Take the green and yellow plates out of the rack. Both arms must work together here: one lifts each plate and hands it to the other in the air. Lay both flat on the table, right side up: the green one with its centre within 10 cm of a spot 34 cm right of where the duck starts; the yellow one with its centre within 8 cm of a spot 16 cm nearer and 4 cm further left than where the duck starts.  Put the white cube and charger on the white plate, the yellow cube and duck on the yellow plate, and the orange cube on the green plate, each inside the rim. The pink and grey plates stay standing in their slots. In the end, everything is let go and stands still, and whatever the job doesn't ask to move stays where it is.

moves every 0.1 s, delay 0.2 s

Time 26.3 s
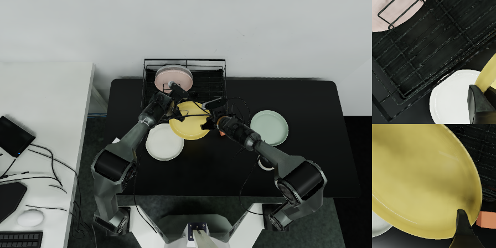C571 R526727336479587545594504535030 L485726344509596526576511436004

R500505504
R500504504
R501502503501500500470
R501500503500500500470
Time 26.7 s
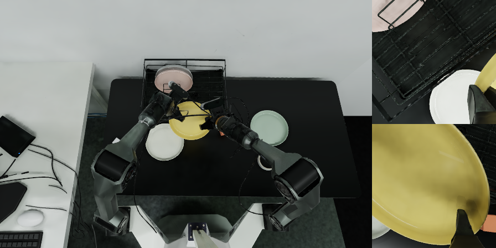C571 R525730336479587545593504536030 L485726344509596526576511436004

R501499502500501500485
hold
hold
hold
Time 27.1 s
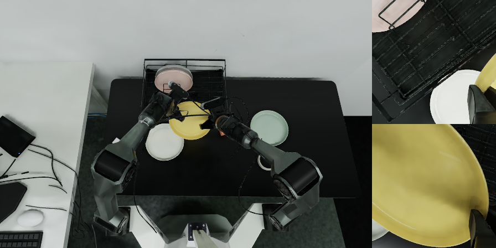C571 R525730337479586546593504536004 L485726344509596527576511436004

hold
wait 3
L500500500500500500519
L500500500500500500519
L499500500500499500513
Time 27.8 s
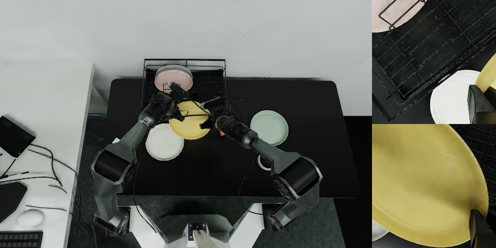C571 R525729337479586546594504535004 L485726344509596527576511436009

L498501501
L498502501
L498502501
L498502501
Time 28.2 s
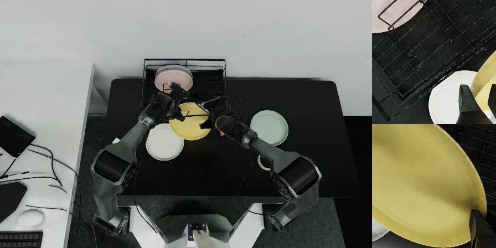C571 R525730337480587545594503535004 L485725344509596527576511436022

L496490496
L494478492
R501502495498498500497 L480480486498500501500
R502506490494497500497 L467487483496499502500
R506517477485494499497 L451509482494499503510
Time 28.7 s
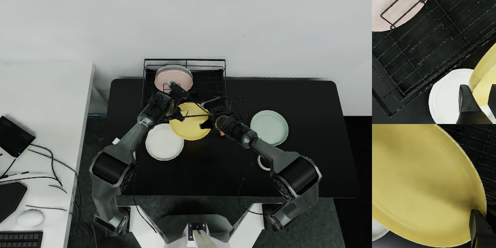C571 R525730337480587545593503536004 L484720342509596527577511437022

R509526466477493499497 L439529481491498503510
R513535455470490498497 L435539481491498503511
R514541448466489498497 L435540483492499502507
R514544444464487498497 L437539484493499502509
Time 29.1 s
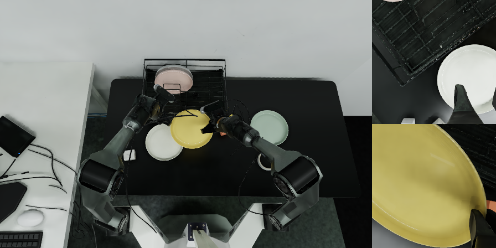C571 R527736328478594526589509544004 L466726335506598519578507438034

R514543443463487498497 L437538484493499502507
R513541447466488498497 L437538484493499502510
R511539452468490499497 L436540483493499502507
R508535462475493500497 L438542483492499502509
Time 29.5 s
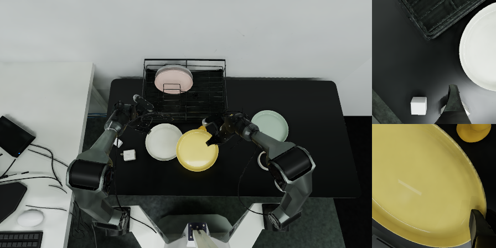C571 R532750311481597486583523551004 L445737329504599512580504440047

R505533470480495500497 L440541482492499502506
R503528480487497500497 L449535484493499502507
R501525487491499501497 L457530485494500502505
R500521492494500501497 L470523488495501501500
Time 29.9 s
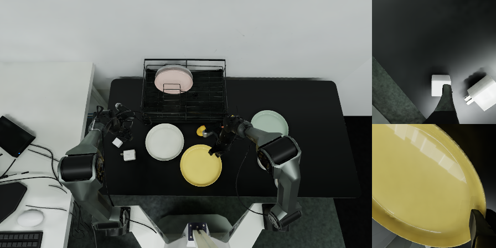C571 R535761302485592464580533551004 L425749324502600505582501442057

R499519496496501501497 L479517490496501501500
R499516497497501501497 L489512492496501501500
R500513497497501501497 L495508494497501500500
R500510496497502501497 L497506494
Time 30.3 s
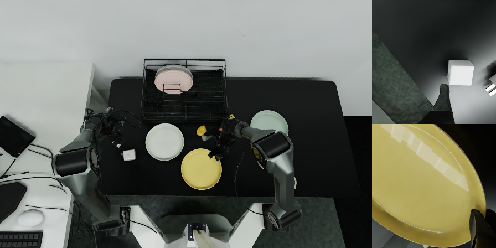C571 R535767301485591462579534551004 L418754322501600502582501443059

R500507496497502501497 L498506495
R500504496497502501514 L498505495
R500503496497501500512 L498505495
R501503495497501500508 L499504496
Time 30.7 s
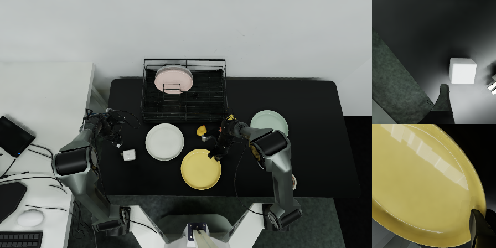C571 R535769301485591462579534551007 L418754322501600501582500443059

R501503495497502500500 L500503497
R501502495497501500500 L500502497
R501502495497501500500 L500501498
R501501496
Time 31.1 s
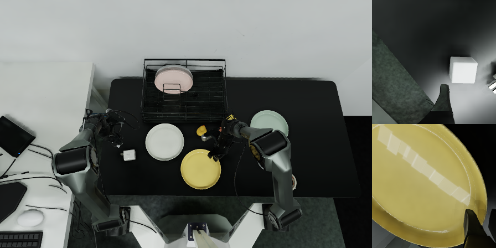C571 R534770301484591461579535550015 L417755321501600500582500442059

R501500497
hold
hold
hold
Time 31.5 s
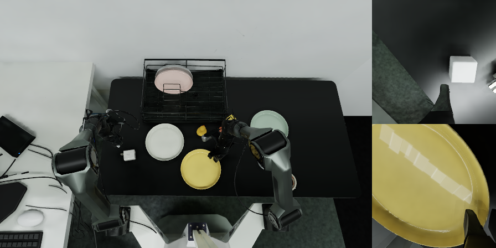C571 R535770300484590460579536549015 L417755321501600500582499442059

R502487504500500500506 L500508500
R504473508500500500506 L499517501
R504457509 L499525501
R503446509 L498529502
R502454506 L499527503
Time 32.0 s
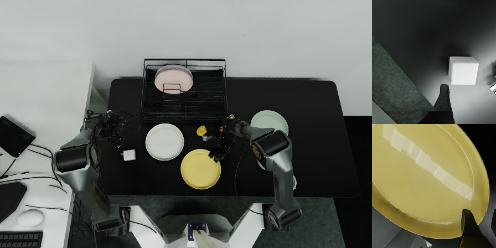C571 R535764301483589458579538548020 L417760321501600499582498442059

R502465504 L499524503
R502481503 L500518504
R501490504 L500515503
R501495504 L500510503
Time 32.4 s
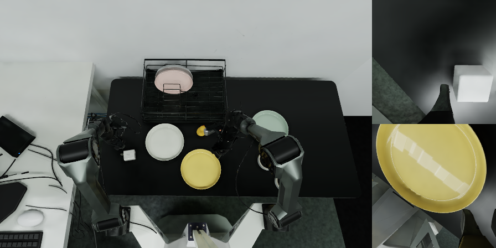C571 R535752301483589458579538548020 L417768320501600499581498442059

R501496505 L500506503
R501496505 L500503502
R501496505 L500501502
R501497504 L500500502
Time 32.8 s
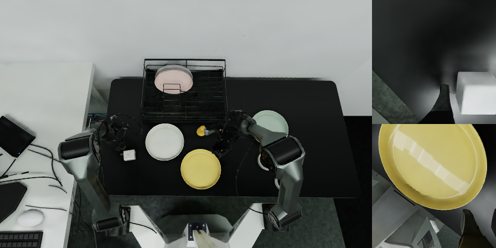C571 R535752302483589458579537548020 L417771321501600499581499442059

R500498502
hold
L500500502501500501460
L500500501500500501460
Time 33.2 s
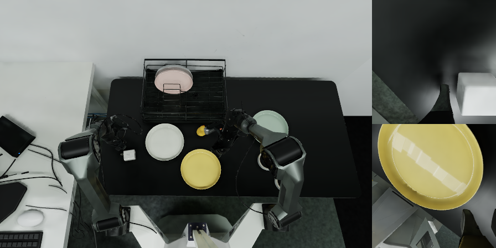C571 R536751302484590459580536548020 L417771321501600499581499442059

L500500500500500500460
L501500500500500500470
L501500500500500500470
L500500500500500500470
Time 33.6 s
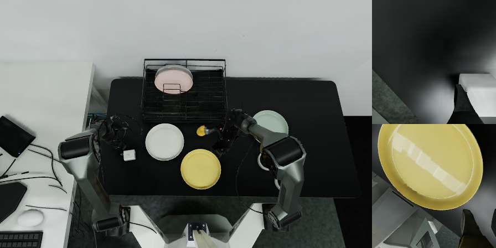C571 R536751302484590459580536548020 L417771321501600500582499442031

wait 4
L502485500
L503471499
L520464496
L538464491
L561477486
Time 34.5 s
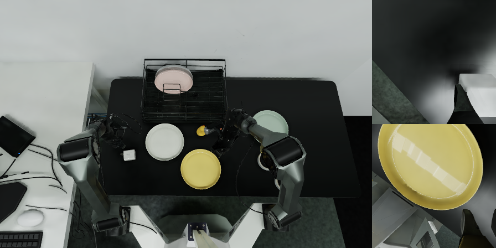C571 R536751302484590459580536548020 L418765321501600501582500442031

L574488483
L580494482
L581495484500499499490
L575497486
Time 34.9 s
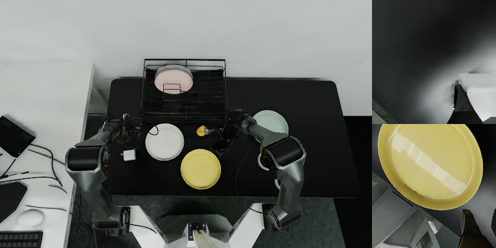C571 R536751302484590459580536548020 L440760316500600499581499441031

L571499487
L556505491
L543511495
L525516500
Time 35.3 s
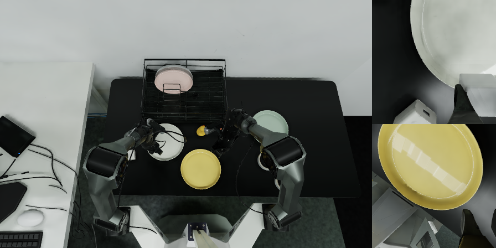C571 R536751302484590459580536548020 L464761311500600499581499441031

L514519503
L507517505
L505515506
L504510506
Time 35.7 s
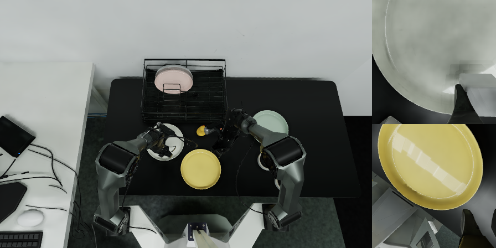C571 R536751302484590459580536548020 L469767310499600498582499442031

L504506505
L504502505502500499520
L504500505501500499520
L503499504501500499516
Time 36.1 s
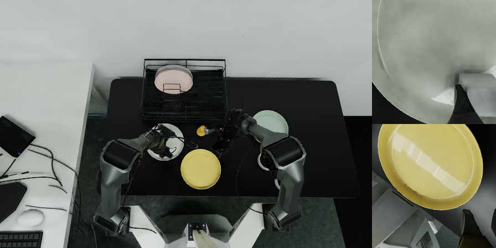C571 R536751302484590459580536548020 L469770310499600499582500442034

L503499504
L503499504
L503499503
L502499502
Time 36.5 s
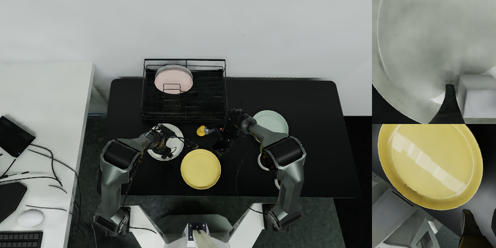C571 R536751302484590459580536548020 L469770311500600499582500442049

hold
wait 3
L499486500
L498471500500502500500
L482459498499512503500
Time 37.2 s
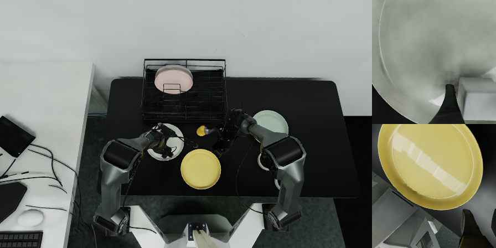C571 R536751302484590459580536548020 L470770311500600500582500443049

L465453494498522505500
L443461490496535509500
L427470486494544512500
L424488484493546513518
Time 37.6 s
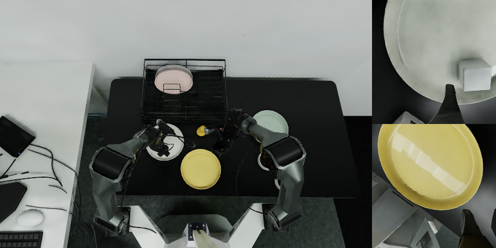C571 R536751302484590459580536548020 L463756312498600500569502427049

L427501485493545512518
L445508487494534509511
L461509491496525506500
L479505496499513503500
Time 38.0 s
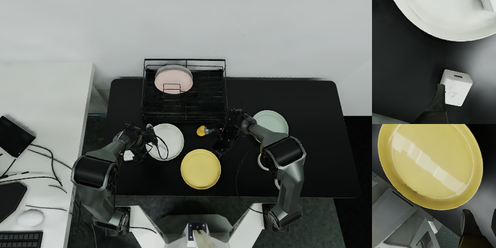C571 R536751302484590459580536548020 L440754307486599496526500403068

L489503497499506502500
L493502496
L494501495
L495501495
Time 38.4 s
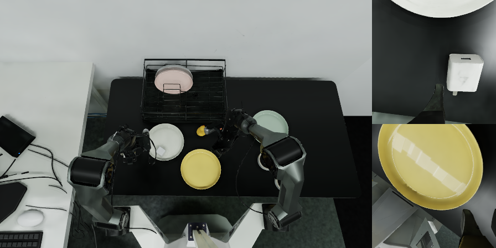C571 R536751302484590459580536548020 L437755307484599498516500401069

L495501495
L496501496
L497501497
L498501498
hold
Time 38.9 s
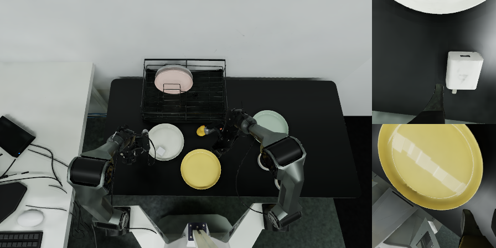C571 R536751302484590459580536548020 L436755306483599497515500401069

hold
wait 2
L498507501
L496515501
L493524501
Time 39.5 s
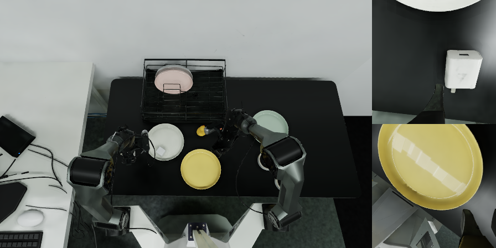C571 R536751302484590459580536548020 L435756306483598497515499401069

L493529501501501500500
L494528501
L496525501
L497520502
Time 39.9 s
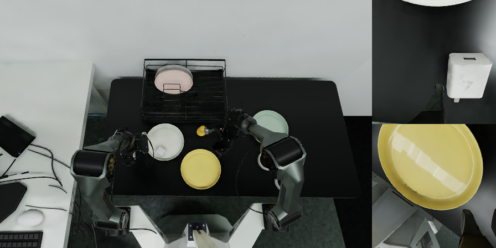C571 R536751302484590459580536548020 L433765306483598497514499401069

L498516502
L498511501
L499507500
L499504500
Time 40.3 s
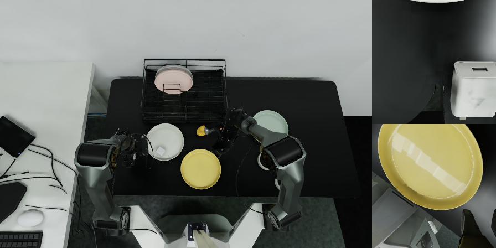C571 R536751302484590459580536548020 L432770306483598497513499401069

L500502500
hold
hold
hold
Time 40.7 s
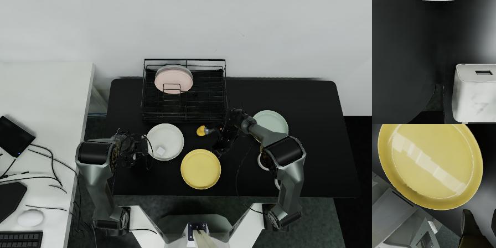C571 R536751302484590459580536548020 L432771306483598497514500401069

L500501500500499500460
L500500500500500500460
L500500500500500500460
L500500500500500500460
L500500500500500500460
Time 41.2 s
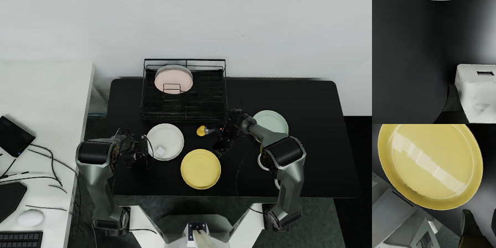C571 R536751302484590459580536548020 L432771306483598497514500401045

L500500500500500500460
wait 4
L500486502
L501472503
L515463514500506500490
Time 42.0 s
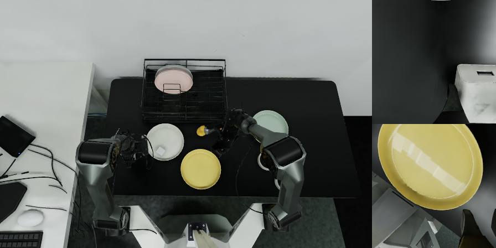C571 R536751302484590459580536548020 L432771306483598497514500401045

L529461525500511500490
L550472536501518500490
L565482540501522500490
L574489536501524500490
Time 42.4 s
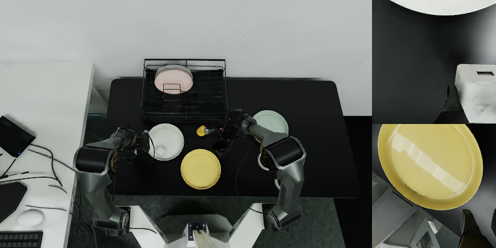C571 R536751302484590459580536548020 L438761313482598499505500400045

L578493528499524500490
L575497518499522500490
L572499512499520500490
L557506506499515500490
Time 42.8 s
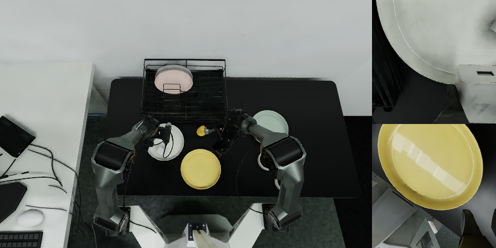C571 R536751302484590459580536548020 L462759325483598505478502402045

L544511502499511500490
L526516500499507500490
L514518499499504499490
L508516500
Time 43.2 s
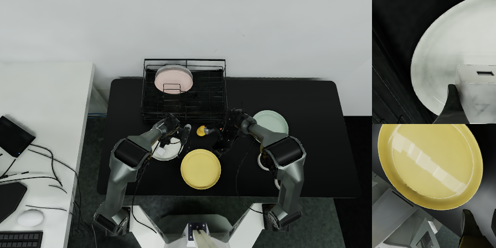C571 R536751302484590459580536548020 L477764326483598507465500406045

L508513502
L507508502
L506504502
L505501501500501499516
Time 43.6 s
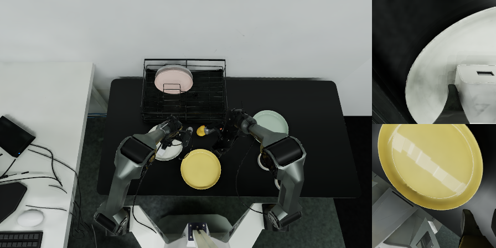C571 R536751302484590459580536548020 L478769326483598506464499407045

L505499501500501499516
L505497502501501499513
L505497502
L505497502
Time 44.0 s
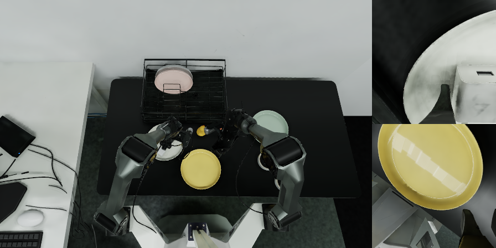C571 R536751302484590459580536548020 L478770326483598505464499407059

L505497502
L505497502
L504498501
L502499500
hold
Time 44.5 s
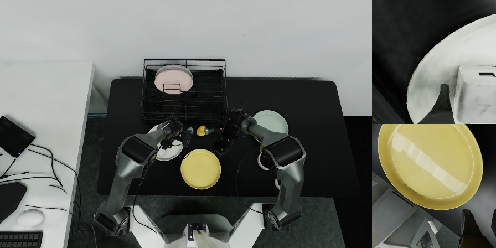C571 R536751302484590459580536548020 L479770326484598506463500407059

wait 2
R497496507505502500500 L499485499
R494492513509504499500 L498471499
R488489526519509499500 L486455492499497501500
R482487535526513499500 L472447483498494502500
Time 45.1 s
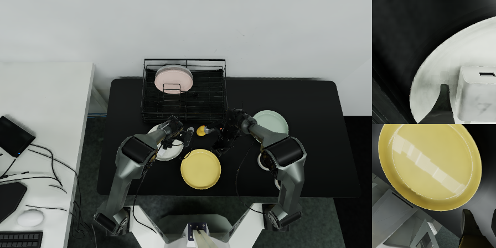C571 R535750305483592464580534549020 L479766327485599508463502407059

R479494541530515499516 L454449473497491502500
R478502543532516499516 L441455467496488502500
R479510542531516499520 L435469464496487503500
R480513541530516499514 L436480464496487503500
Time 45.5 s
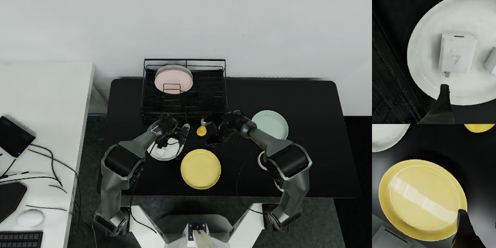C571 R529747317482598497588518544035 L470748321485599507470502405059

R483511536526514499515 L449493470497489502500
R485513530522512500509 L461501477497492502500
R490512519515508500500 L477503487498496501500
R493510512509505500500 L488503495
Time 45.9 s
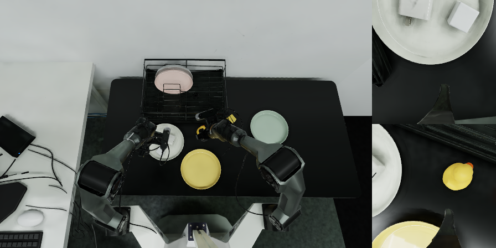C571 R523749330486594532594503533057 L453743311483598501483498401059

R497508505504502499500 L494501498
R499507501 L495501499
R499505499 L495501498
R499505498 L495501498
